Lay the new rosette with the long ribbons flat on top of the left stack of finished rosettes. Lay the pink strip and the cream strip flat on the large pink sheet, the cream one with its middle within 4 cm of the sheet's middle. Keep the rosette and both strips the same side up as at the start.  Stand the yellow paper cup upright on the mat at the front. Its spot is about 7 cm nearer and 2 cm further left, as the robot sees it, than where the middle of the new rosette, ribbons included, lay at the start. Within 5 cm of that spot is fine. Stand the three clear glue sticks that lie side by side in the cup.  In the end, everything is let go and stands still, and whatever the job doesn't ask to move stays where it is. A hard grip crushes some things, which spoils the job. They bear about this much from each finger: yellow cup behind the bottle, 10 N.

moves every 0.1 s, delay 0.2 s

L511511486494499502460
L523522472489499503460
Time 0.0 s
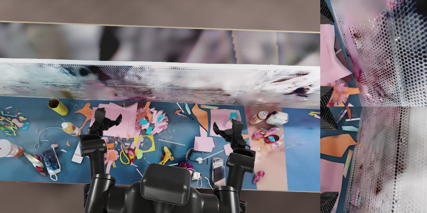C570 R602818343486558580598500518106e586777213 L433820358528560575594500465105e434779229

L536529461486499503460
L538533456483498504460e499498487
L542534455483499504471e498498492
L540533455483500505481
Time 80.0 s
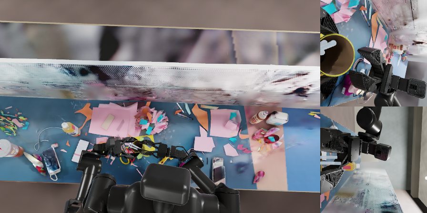C570 R476808300403490520521500598040e582779227 L475825300592538512519486403073e415768212

R561496489500500499540 L459498474500496508500
R556496489500500500533 L459497473500496508500
R542498492500501500519 L458496473500496508500
R530499494499500499509 L458496473500496508500
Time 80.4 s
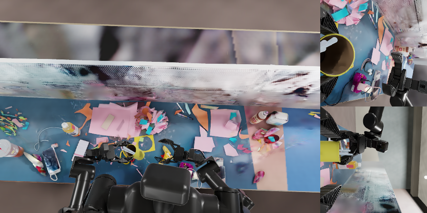C570 R500806295403491521521500598091e597773221 L463823293588545516523489403073e412762204

R515499496 L458497473501496509500
R506500499e500500494 L458497473501496508500
Re496502495 L458497472500496508500
L457497472500496508500
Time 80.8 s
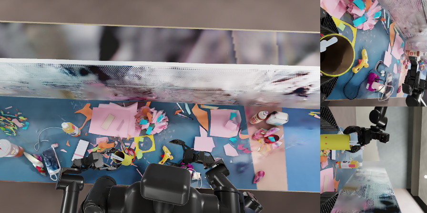C570 R511806293403492521521500598106e604769218 L446822284581554522530494405073e409753193

L459500473500496508500
L460503475500496507500
L466513479499497505500
L471522483499498504500
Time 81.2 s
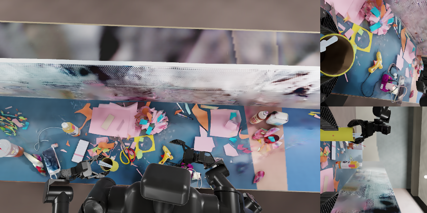C570 R511806293403491521521500598106e603770217 L429821274574562527535499406073e410746186

L480526490
L486526495
L494520498
L498514500
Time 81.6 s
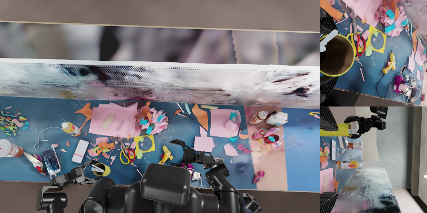C570 R511806293403491521521500598106e603770217 L418831268570566528537500407073e409747187

L500506501500500500527
L500502501500500500527
L500500501500500500521
L500500500500500500509
